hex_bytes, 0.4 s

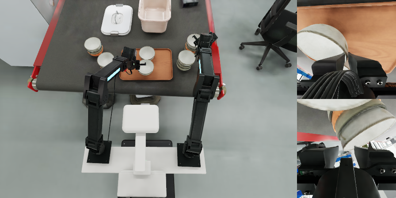R 354 814 719, 29 56 77, -68 -44 58, 34. L -85 869 583, 30 83 47, -95 26 16, 7. Camera 937, -1 93 37, 100 1 0

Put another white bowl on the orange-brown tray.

83C7CF83381580E7F9FFF82A81C84A8207EA813B5E
